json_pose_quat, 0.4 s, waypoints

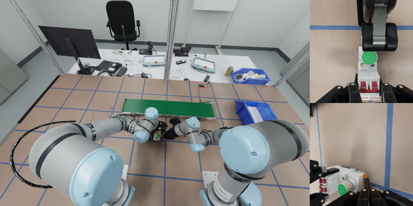R 319 29 25, -1 58 -82, 0 -82 -58, 0. L 321 106 44, 0 0 -100, -100 0 0, 37. Camera -69 71 933, 62 3 -78, 7 -100 2
{"right": {"position": [0.319, 0.029, 0.025], "rotation": [0.303, -0.953, 0.001, 0.003], "gripper": 0.000}, "left": {"position": [0.321, 0.106, 0.044], "rotation": [0.000, 0.706, -0.708, -0.002], "gripper": 0.037}}

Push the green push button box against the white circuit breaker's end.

{"right": {"position": [0.320, 0.018, 0.030], "rotation": [0.303, -0.953, 0.000, 0.002]}, "left": {"position": [0.321, 0.107, 0.044], "rotation": [0.001, 0.706, -0.708, 0.001], "gripper": 0.064}}
